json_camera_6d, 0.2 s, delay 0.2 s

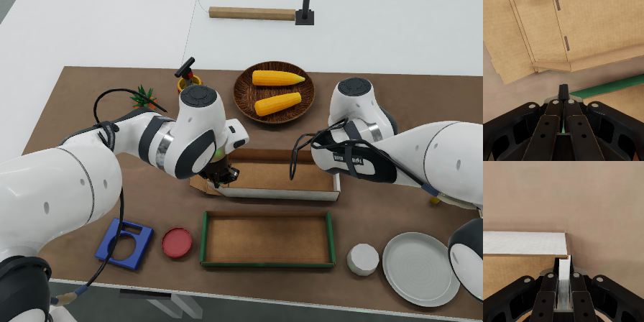R 275 19 1056, 9 52 85, 100 -1 -10, 10. L -65 60 964, 4 53 85, 95 25 -20, 0. Camera 949, -6 -52 -85
{"right": {"position": [0.275, 0.019, 1.056], "rotation": [0.046, -0.852, 0.522, 0.995, -0.006, -0.096], "gripper": 0.010}, "left": {"position": [-0.065, 0.060, 0.964], "rotation": [0.318, -0.809, 0.494, 0.947, 0.248, -0.204], "gripper": 0.000}}

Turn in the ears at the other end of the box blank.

{"right": {"position": [0.280, 0.021, 1.068], "rotation": [0.055, -0.850, 0.524, 0.990, -0.022, -0.139], "gripper": 0.000}, "left": {"position": [-0.077, 0.066, 0.968], "rotation": [0.143, -0.848, 0.511, 0.988, 0.090, -0.128], "gripper": 0.000}}
